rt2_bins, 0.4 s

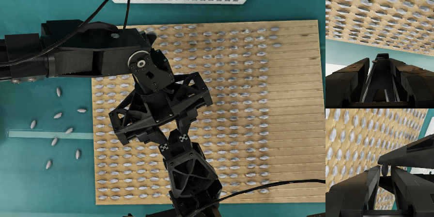R -30 6 99, 64 32 -70, 62 32 72, 6. L -19 11 100, -51 -25 -82, 43 -90 0, 17. Camera -5 10 686, 5 3 -100, 1 -100 -3

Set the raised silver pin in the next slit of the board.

0 128 128 129 128 128 128 242 128 128 127 128 127 129 127
